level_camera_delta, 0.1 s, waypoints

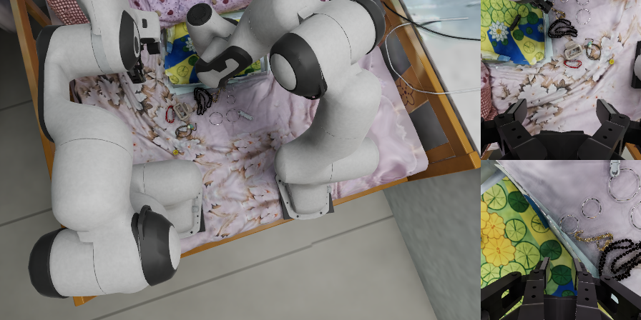R -80 1132 499, 8 100 -2, -52 2 -85, 28. L -270 875 402, -2 100 -1, 12 -1 -99, 85. Camera 1214, 0 99 16, 100 0 0

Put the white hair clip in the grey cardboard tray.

R530500460497498500501
